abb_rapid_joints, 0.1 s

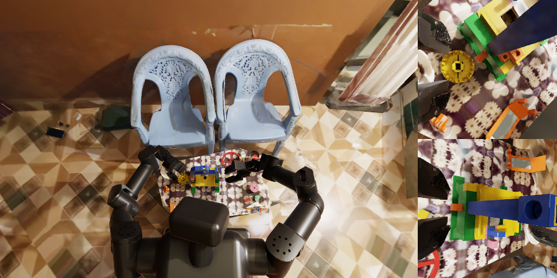R joints -69 -43 114 -73 -39 -10 35, 408 -115 93, -5 65 -76, 100 9 2, 28. L joints -39 28 -48 -58 -30 -23 -79, 419 175 72, -21 -27 -94, -80 61 0, 44. Camera 35 -27 1405, 43 2 -90, 2 -100 -1
T_ROB_R: MoveAbsJ [-68.9,-42.7,114.3,-73.5,-39.4,-10.0,35.0], vmax, fine, tool0;
T_ROB_R: g_MoveTo 28.0;
T_ROB_L: MoveAbsJ [-39.3,28.3,-47.6,-58.0,-30.2,-22.8,-79.3], vmax, fine, tool0;
T_ROB_L: g_MoveTo 43.7;

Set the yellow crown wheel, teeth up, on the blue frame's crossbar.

T_ROB_R: MoveAbsJ [-68.9,-42.8,114.4,-73.7,-39.3,-9.7,35.0], vmax, fine, tool0;
T_ROB_R: g_MoveTo 28.3;
T_ROB_L: g_MoveTo 43.9;
